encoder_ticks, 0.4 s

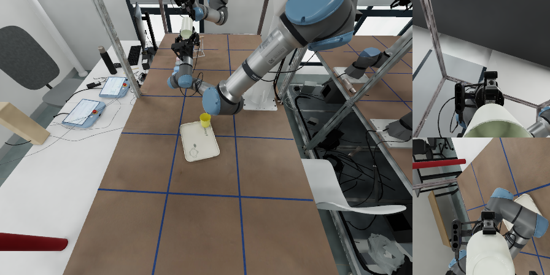R joints 62 -39 93 -31 149 128, 522 -22 552, 1 85 -53, -32 -50 -80, 88. L joints -45 -146 -54 -241 -99 -61, 522 29 520, -1 -85 53, -95 18 26, 76. Camera 377 1052 914, 3 -58 -82, -100 -4 -1
2750,1609,3103,1691,3739,3499,88,1538,384,1430,-696,921,1359,76

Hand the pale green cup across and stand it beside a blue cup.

2735,1616,3095,1682,3724,3487,66,1541,370,1428,-682,921,1361,36
